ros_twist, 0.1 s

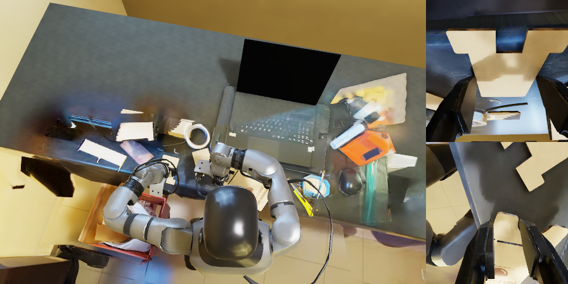R 212 21 42, -3 -5 -100, 95 -32 -1, 26. L 254 228 12, 34 -8 -94, 23 97 0, 64. Camera -15 44 1107, 33 1 -94, 2 -100 0

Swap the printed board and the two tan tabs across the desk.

right_twist: {linear: {x: 0.004, y: 0.000, z: 0.000}, angular: {x: 0.00, y: 0.00, z: 0.00}}
right_gripper: {position: 0.000}
left_twist: {linear: {x: 0.003, y: 0.000, z: 0.024}, angular: {x: 0.00, y: 0.00, z: 0.00}}
left_gripper: {position: 0.023}
